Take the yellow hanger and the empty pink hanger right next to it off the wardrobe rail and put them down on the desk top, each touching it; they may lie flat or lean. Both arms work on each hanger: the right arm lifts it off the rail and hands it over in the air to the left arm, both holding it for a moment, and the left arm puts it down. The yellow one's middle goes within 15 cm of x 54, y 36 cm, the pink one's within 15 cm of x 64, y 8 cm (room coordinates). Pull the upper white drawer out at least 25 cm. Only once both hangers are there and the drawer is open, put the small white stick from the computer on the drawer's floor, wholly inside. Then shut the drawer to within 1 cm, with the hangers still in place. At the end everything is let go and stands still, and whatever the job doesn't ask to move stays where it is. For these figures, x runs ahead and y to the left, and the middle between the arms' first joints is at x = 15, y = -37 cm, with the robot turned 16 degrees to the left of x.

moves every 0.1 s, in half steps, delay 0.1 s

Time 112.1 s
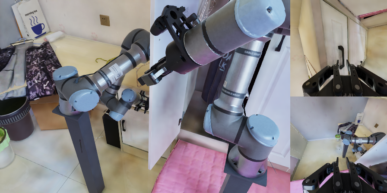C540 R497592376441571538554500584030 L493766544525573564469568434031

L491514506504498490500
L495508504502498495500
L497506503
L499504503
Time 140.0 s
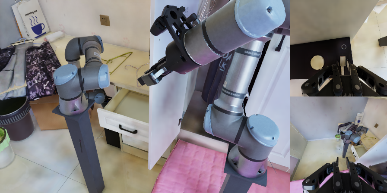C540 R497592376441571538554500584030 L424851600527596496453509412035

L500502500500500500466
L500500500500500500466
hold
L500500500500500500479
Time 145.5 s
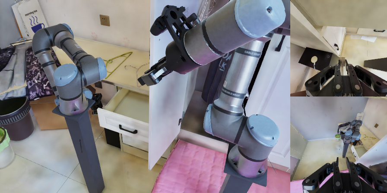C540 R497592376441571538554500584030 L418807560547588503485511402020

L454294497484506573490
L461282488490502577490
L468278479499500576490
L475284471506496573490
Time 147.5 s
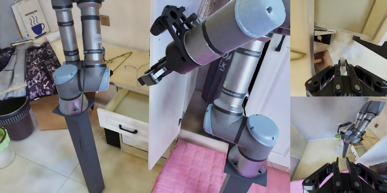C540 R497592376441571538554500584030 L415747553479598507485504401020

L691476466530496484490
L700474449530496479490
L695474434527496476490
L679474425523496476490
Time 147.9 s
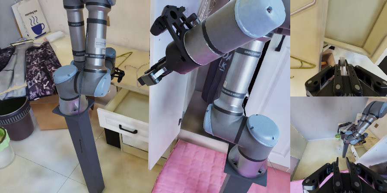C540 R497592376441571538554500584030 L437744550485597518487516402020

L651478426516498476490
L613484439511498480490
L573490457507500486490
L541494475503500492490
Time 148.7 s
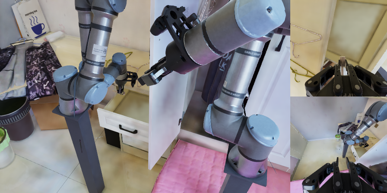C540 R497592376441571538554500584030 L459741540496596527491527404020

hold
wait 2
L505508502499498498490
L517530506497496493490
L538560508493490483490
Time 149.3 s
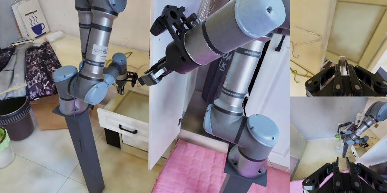C540 R497592376441571538554500584030 L460741539496596527491526404020

L555596508489486474490
L570630502485482467490
L576654491481478463490
L575666476479476459490
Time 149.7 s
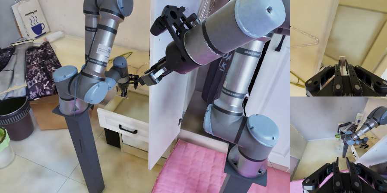C540 R497592376441571538554500584030 L466751540504597523498523403020

L565664463480478461490
L551646456481480464490
L537612459485484474490
L522574469491490482490
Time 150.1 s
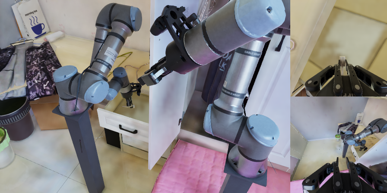C540 R497592376441571538554500584030 L474770537518597516510514402020

L511542480494494490490
L504522490496496495490
L502510495
L500506500
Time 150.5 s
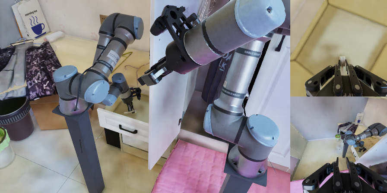C540 R497592376441571538554500584030 L476777534523596513514510402020

L500502500
hold
L500506500
L500512500
L500518500
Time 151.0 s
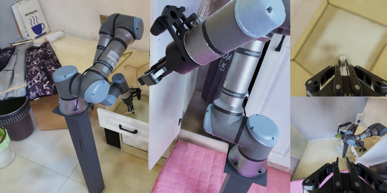C540 R497592376441571538554500584030 L476778534523596513515509402020

L500520500
L500522500
L500522500
L500524500
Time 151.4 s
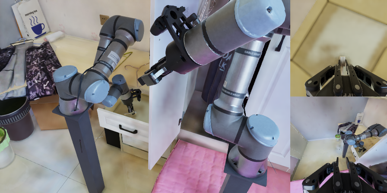C540 R497592376441571538554500584030 L476780534523597512515509402020

L501524502
L501524502
L501524502
L500518500
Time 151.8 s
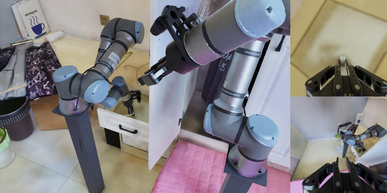C540 R497592376441571538554500584030 L476783534523597512515509402020

L500512500
L500506500502500499514
L500502500502500499514
L500500500502500499514
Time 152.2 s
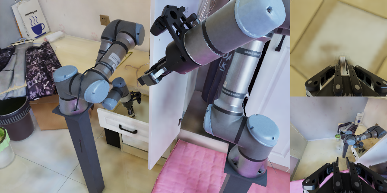C540 R497592376441571538554500584030 L476785534523596513515509402020

L500498500500500500514
L501498502500500500511
hold
hold
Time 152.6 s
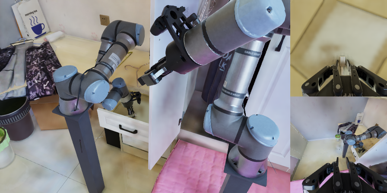C540 R497592376441571538554500584030 L476785534523596513515510402034

hold
hold
hold
hold
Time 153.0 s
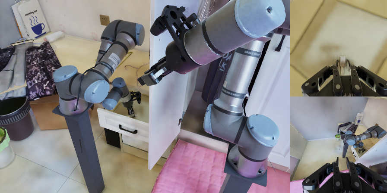C540 R497592376441571538554500584030 L476785534523596513515509402034

hold
L499488498
L499476498
L499466498
L499458498
L500454500
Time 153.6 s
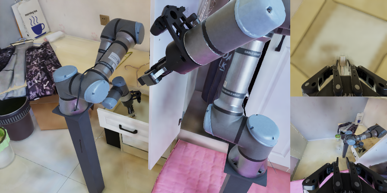C540 R497592376441571538554500584030 L476782534523596513515509402034

L500456500
L500456500
L500454500
L500454500
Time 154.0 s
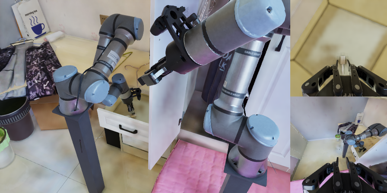C540 R497592376441571538554500584030 L476777534523596513515509402034

L500452500
L500452500
L499454498
L499454498
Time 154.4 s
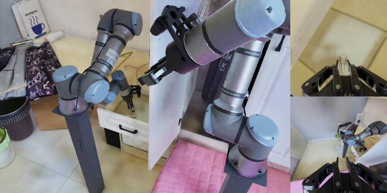C540 R497592376441571538554500584030 L476770534523596513515509402034

L499454498
L500454500
L500452500
L500452500
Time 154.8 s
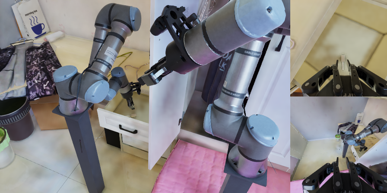C540 R497592376441571538554500584030 L476766534523596513515509402034

L500454500
L500466500
L500478500
L500488500
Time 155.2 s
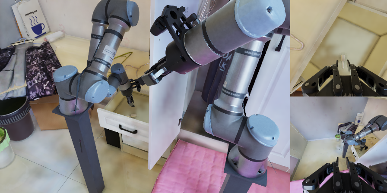C540 R497592376441571538554500584030 L476760534523596513515509402034

L500494500
hold
hold
hold
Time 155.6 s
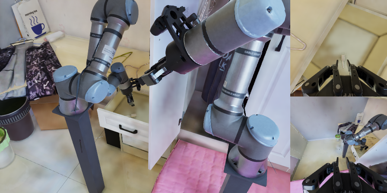C540 R497592376441571538554500584030 L476759534523596513515509402034

hold
hold
hold
hold
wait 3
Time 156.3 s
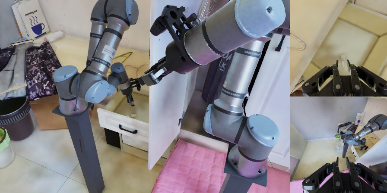C540 R497592376441571538554500584030 L476759534523596513515509402034

hold
L501498493500504500500
L507492475497508503500
L516484448494518507500
L524474415489528511500
L525462382485538517500
L522452351483546522500
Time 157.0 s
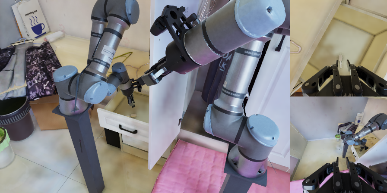C540 R497592376441571538554500584030 L478757527521597508507507400034

L511444329482552525500
L496440314483556528500
L479436310483556528500
L462438317486554529500
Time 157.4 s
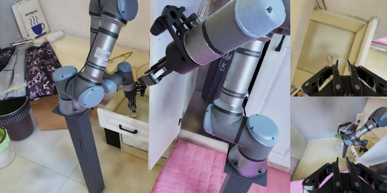C540 R497592376441571538554500584030 L480752510513599498488500401034

L452442334487550527500
L448450361490544523500
L456462397494532517500
L468476433496522512500
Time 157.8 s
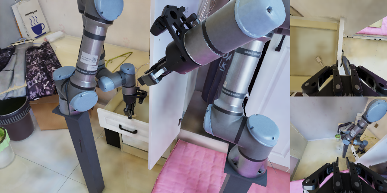C540 R497592376441571538554500584030 L476745489501600491468492406034

L480486461499512507500
L487492479500506504500
L494496490
L496498495
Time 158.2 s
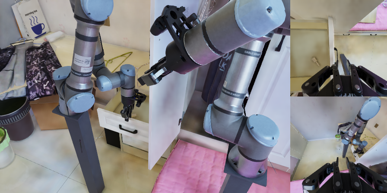C540 R497592376441571538554500584030 L473743483496599490462490408034

hold
hold
hold
L500512500
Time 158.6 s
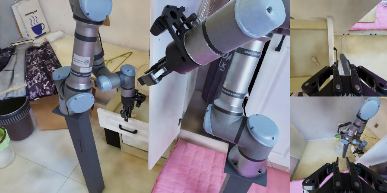C540 R497592376441571538554500584030 L472742483496599491462490408034

L500524500
L500536500
L500540500
L500544500
L500546500
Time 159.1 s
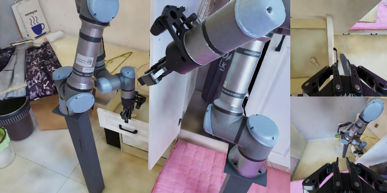C540 R497592376441571538554500584030 L472746483496599491462490408034

L500548500
L500544500
L501546502
L501546502
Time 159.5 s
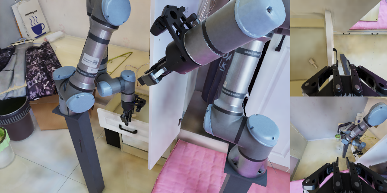C540 R497592376441571538554500584030 L472752483495599491462490408034

L501548502
L501546502
L505540513
L511534521503500497500
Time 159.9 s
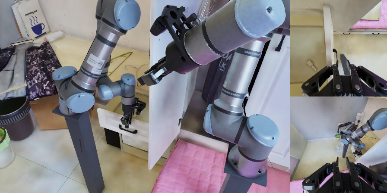C540 R497592376441571538554500584030 L472757483496599491462490408034

L515528531
L513522532
L514514535506500498500
L517508541506500498500
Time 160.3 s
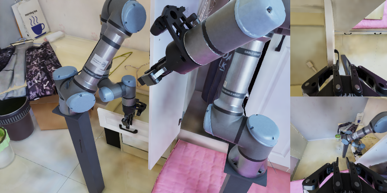C540 R497592376441571538554500584030 L474760486497600492461491408034

L517506543507500497500
L517504543506500498500
L520502544506500498500
L520502544506500498500
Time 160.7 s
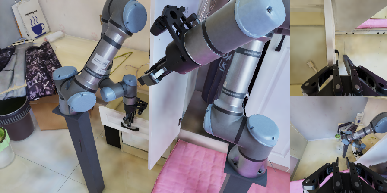C540 R497592376441571538554500584030 L475761490497600494461493408034

L521502546507500497500
L520500544507500497500
L521500546507500497500
L521500547507500497500
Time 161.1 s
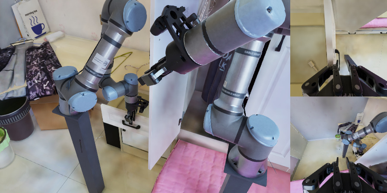C540 R497592376441571538554500584030 L477761495498600496461496408034

L520500550507500495500
L519500546507500495500
L519500546507500495500
L519500546507500497500
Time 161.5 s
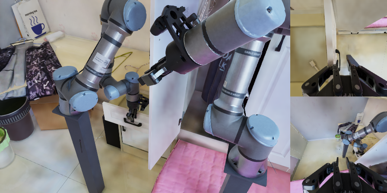C540 R497592376441571538554500584030 L479761500500600499461499408034

L520502548509500496500
L520502544507500497500
L521502546509500496500
L521502546509500496500
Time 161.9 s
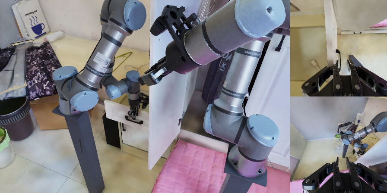C540 R497592376441571538554500584030 L482761506501600503461503408034

L521502547511500495500
L519502546511498495500
L519502546511498495500
L519502546511498495500
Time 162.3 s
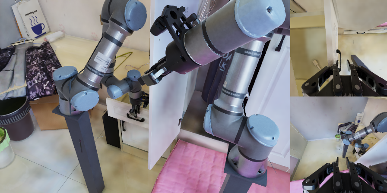C540 R497592376441571538554500584030 L484761511503600507461507408034

L520504548513500495500
L520504544511500495500
L521504546513500495500
L521504546512500493500
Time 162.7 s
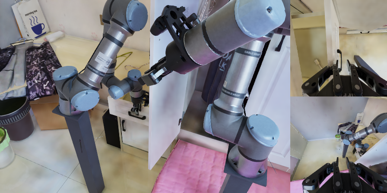C540 R497592376441571538554500584030 L486761515504599511461512409034

L521502547512500493500
L518502544512500493500
L519502546515500494500
L519502546515500494500
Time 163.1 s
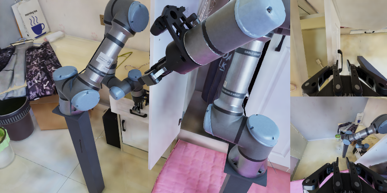C540 R497592376441571538554500584030 L489761520507598516462518409034

L520504548515500494500
L518504544515500494500
L519504546517500493500
L519504546519500492500
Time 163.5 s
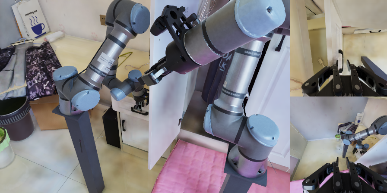C540 R497592376441571538554500584030 L491762526510597523462525411034

L518504549520500492500
L517504547519500492500
L517504547522500491500
L515504548522500491500
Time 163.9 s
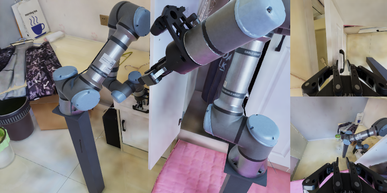C540 R497592376441571538554500584030 L493762531512595530463532413034

L516504550525500488500
L514504546523500488500
L514504546525500488500
L515506548526498489500
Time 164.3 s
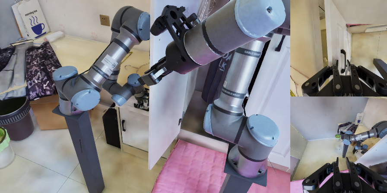C540 R497592376441571538554500584030 L495762536517591538464542417034

L513506549526498489500
L512506547524498490500
L511504539519500492500
L511502532513500495500
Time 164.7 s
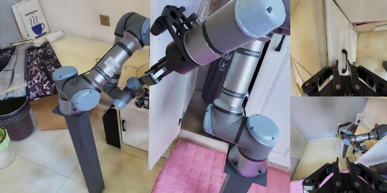C540 R497592376441571538554500584030 L497763542520585548467552421034

L509502527507500497500
L508502525
L506502521
L505502517
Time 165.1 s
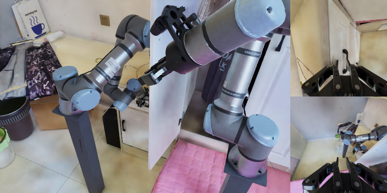C540 R497592376441571538554500584030 L498763546522583551468556424034

L503502512
L502502510
L502500506
L502500506
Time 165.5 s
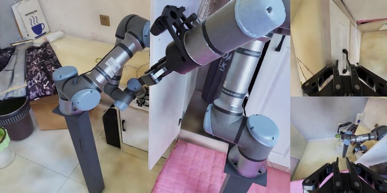C540 R497592376441571538554500584030 L498763547522583551468556423034

L498490496496500502500
L495482489493500503500
L491476484489500505500
L489470479487500505500
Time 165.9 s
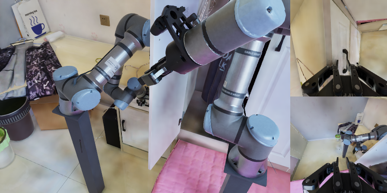C540 R497592376441571538554500584030 L498762546521584550467554423034

L488468475485500506500
L488468475485500506500
L490476480489500505500
L493484488493500503500
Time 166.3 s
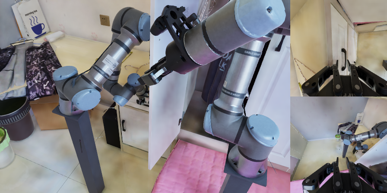C540 R497592376441571538554500584030 L497758543519587545466549420034

L495492493
L498496496
hold
hold
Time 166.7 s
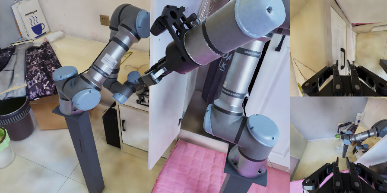C540 R497592376441571538554500584030 L497757542518588543465547419034

hold
hold
hold
hold
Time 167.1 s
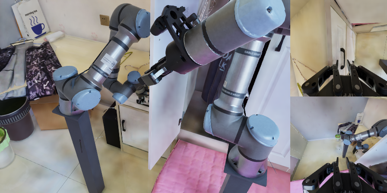C540 R497592376441571538554500584030 L497757542518588543466547419034

hold
hold
hold
hold
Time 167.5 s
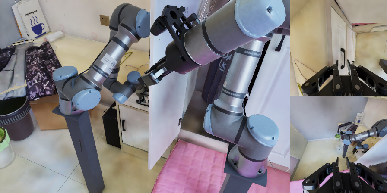C540 R497592376441571538554500584030 L497757542518588543466547419034

hold
hold
hold
hold
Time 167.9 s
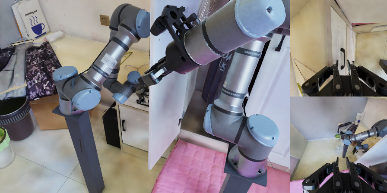C540 R497592376441571538554500584030 L497757542518588543466547419034

hold
